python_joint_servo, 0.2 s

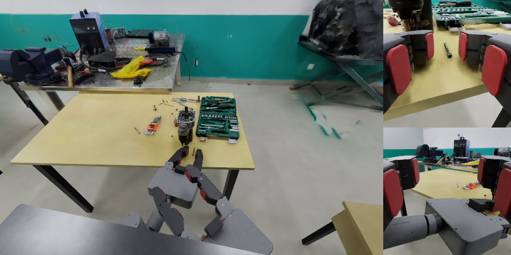R joints 102 -72 -11 108 -86 -51 -86, 381 114 206, 66 75 3, 75 -66 -1, 106. L joints -69 -98 146 -102 -92 -46 111, 654 103 23, 96 -16 -21, -17 -98 -5, 51. Torso joints 461. Base. Head 11 43. Camera 134 12 681, 72 13 -68, 18 -98 -1
right.servo_j([1.785, -1.250, -0.188, 1.889, -1.492, -0.892, -1.493])
right.gripper.move(0.106)
left.servo_j([-1.206, -1.711, 2.548, -1.778, -1.604, -0.798, 1.940])
left.gripper.move(0.051)
torso.move(0.461)
base.move(0.000, 0.000, 0.000)
head.move(0.186, 0.751)

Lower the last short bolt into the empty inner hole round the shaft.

right.gripper.move(0.105)
left.servo_j([-1.211, -1.711, 2.546, -1.769, -1.599, -0.792, 1.930])
left.gripper.move(0.050)
head.move(0.189, 0.752)
